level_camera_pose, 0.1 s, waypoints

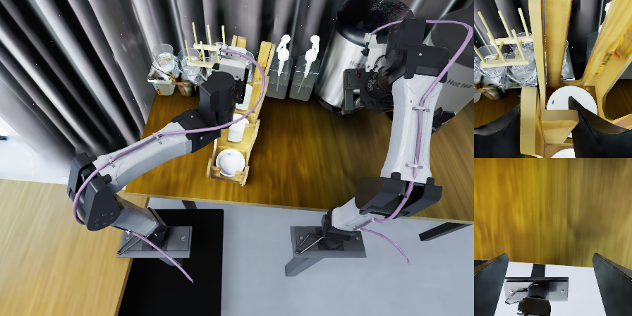R 329 550 472, 2 87 50, 100 -2 0, 87. L -20 524 565, 16 6 99, 98 11 -16, 37. Camera 861, -1 86 50, 100 1 0
R582638368502587550600498500087 L495631391516506599598511484037

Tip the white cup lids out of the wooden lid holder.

L495637396505506600590544493000
